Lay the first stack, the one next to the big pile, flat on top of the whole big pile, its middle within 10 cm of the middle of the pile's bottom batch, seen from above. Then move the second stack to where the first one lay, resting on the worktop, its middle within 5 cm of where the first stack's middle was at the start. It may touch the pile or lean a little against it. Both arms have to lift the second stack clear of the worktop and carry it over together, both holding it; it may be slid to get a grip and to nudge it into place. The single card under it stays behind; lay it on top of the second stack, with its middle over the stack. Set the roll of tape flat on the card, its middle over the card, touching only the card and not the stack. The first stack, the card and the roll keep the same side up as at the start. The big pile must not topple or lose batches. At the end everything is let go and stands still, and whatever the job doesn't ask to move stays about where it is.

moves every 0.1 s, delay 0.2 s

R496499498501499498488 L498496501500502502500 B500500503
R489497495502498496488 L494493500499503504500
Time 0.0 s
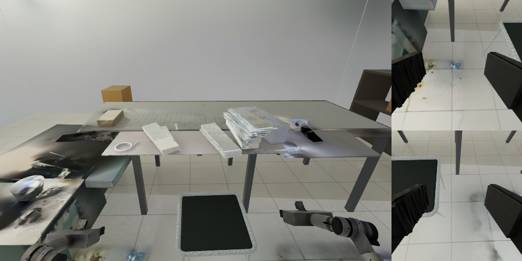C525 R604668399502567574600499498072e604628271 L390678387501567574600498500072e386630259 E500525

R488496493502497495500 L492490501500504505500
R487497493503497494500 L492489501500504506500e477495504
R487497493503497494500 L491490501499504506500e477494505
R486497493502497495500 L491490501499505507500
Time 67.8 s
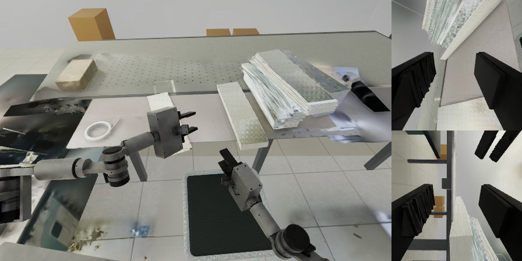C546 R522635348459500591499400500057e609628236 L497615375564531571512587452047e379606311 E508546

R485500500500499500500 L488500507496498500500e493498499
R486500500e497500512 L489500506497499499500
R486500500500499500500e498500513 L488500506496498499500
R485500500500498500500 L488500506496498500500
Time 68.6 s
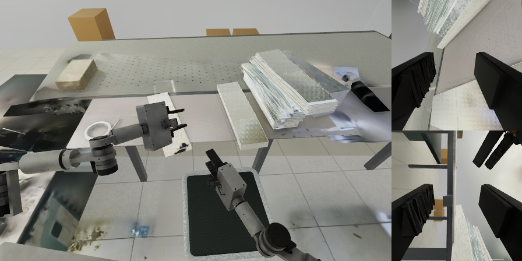C546 R510636348456500590499400500057e603628242 L486616380561539569515580442047e372601312 E508546

R486500500e497499515 L488501504496499500500
R485499500 L488500504496499499500
R485500500 L487500504496498499500
R485500500500498500500 L487500504496498499500
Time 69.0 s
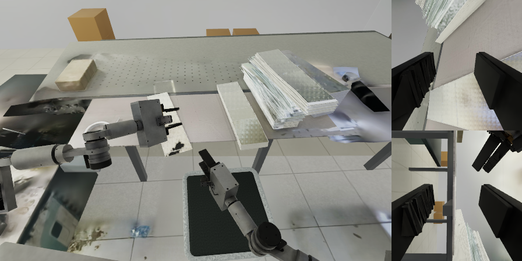C546 R504636348455501589499400500057e600628246 L482616382560542568517577438047e368599313 E508546

R485500500e495498513 L488500504495498500500
R486500500e495498515 L487501505495498500500
R486499500 L489499504497499499500e493497498
R488500501500499501500 L488500503496499499500e493497497
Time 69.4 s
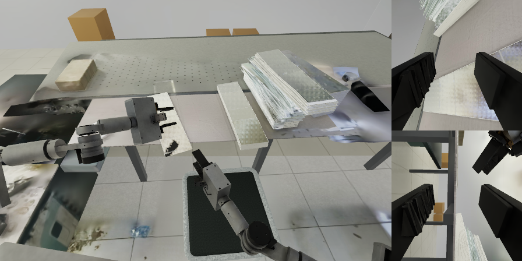C546 R498636348453501588498400500057e597627250 L476617383558547567520572433047e364596313 E508546

R489500502 L487501503495498499500
R490500503500499500500 L486500505496498500500
R490500503e497497515 L486500504495498500500
R490500503e497496517 L486500504495498499500
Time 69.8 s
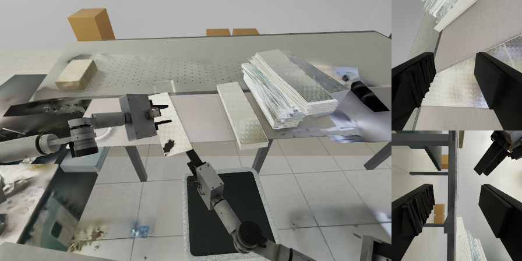C546 R493637349452501588499400500057e594626254 L470617385557551564522566428047e360592313 E508546

R488499503500498500500 L486499505496498499500
R489500503 L486500505496498500500
R492500504 L487500504495498500500
R495499505 L487500504495498499500
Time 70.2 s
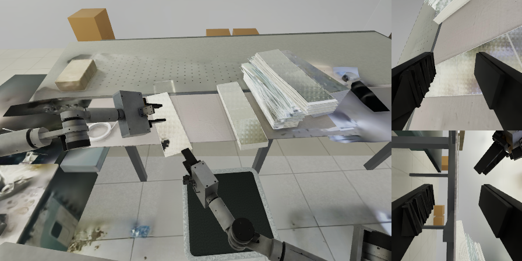C546 R489637350451501587499400500057e592625259 L465617386556554563525561425047e357589313 E508546

R496499506e498496514 L486500504495498499500
R496500506e498495516 L485500504495498500500
R494498506 L486500505496498500500
R495499506 L486500505496498499500e493494498
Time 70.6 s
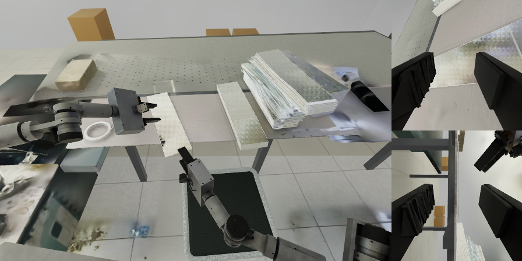C546 R486637353451501587499400500057e589623262 L459618388555559559528554421047e353584313 E508546

R495500506 L486500504495498499500
R496500506 L486499503495498499500
R497499506e498495512 L486500501495498499500
R497499505e499495513 L485500501495498500500
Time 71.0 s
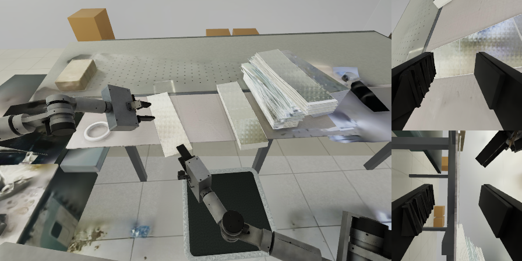C546 R485637355451501587499400501057e588622265 L454618389555562557530549418047e350580313 E508546

R496499505 L485501501495498500500
R496500506 L485500501496498499500
R496500506 L485501501495498499500
R497499505 L486501501495498500500
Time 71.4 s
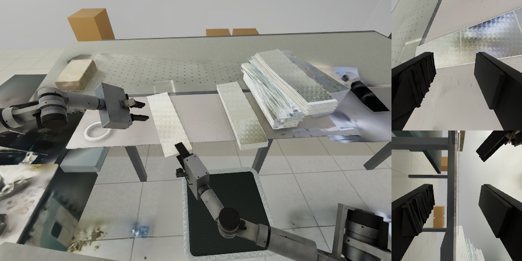C546 R484637358451501587499400500057e587621269 L447618389554566553533541415047e346575312 E508546

R498499504 L487500499496498500500
R498499503 L487501496496499499500e494497494
R499500502 L486501496496499499500e493497493
R499500501 L486501496495498500500
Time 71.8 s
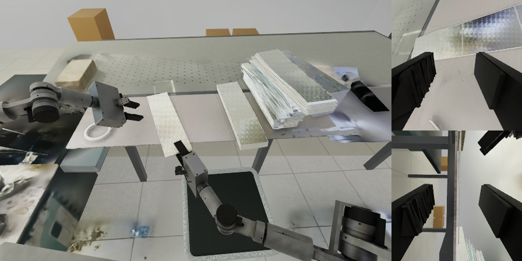C546 R483637359451501587499400500057e585620270 L443618389554568550535536414047e344572310 E508546

R499500502 L486501496495498500500
R498500502 L487501496496498499500
R498500502 L486502495495498499500
L490501497497498500500
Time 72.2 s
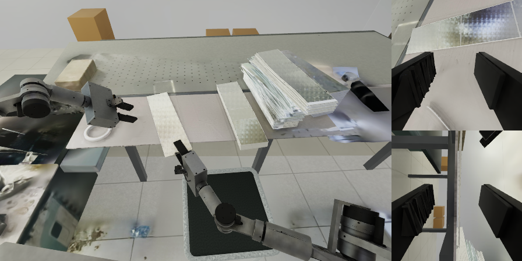C546 R482637360451501587499400501057e585620270 L436619386553571546538529412047e341569308 E508546

L490500497497498500500
L488501495496499499500
L486501495496499500500
L486502495495498500500
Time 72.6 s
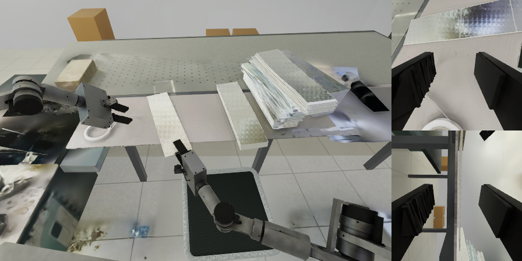C546 R482637360451501587499400501057e584619271 L433619385553573543540524411047e338566306 E508546

L487501495495498499500
L486501495496498499500
L486501494496498500500e495498493
L489501496496498500500e497500495
